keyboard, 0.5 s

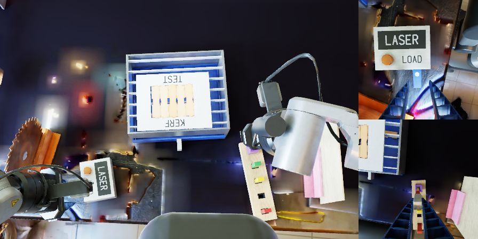R 192 951 205, -4 97 22, 99 1 17, 14. L -278 1089 80, 34 94 6, 17 0 -99, 35. Camera 1142, 0 97 25, 100 0 0

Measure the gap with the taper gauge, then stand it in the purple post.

R> d1 s1 x14 L> a1
